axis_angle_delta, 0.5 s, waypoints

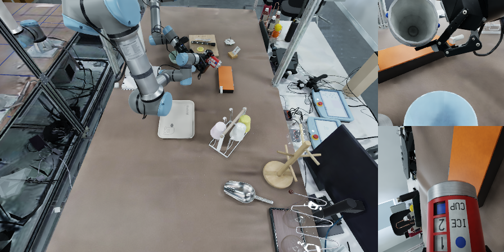R 499 72 144, 61 67 -42, -50 -9 -86, 68. L 366 115 67, 64 -56 -52, -65 -76 0, 74. Camera 413 -1138 1000, -3 58 -81, 100 6 0

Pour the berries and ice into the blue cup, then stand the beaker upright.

right position: -0.8 -5.4 -2.7; rotation: 0.61 0.73 -0.31 36.6; gripper: 2.8
left position: 0.0 0.0 0.0; rotation: 0.66 -0.67 -0.33 0.2; gripper: 3.5
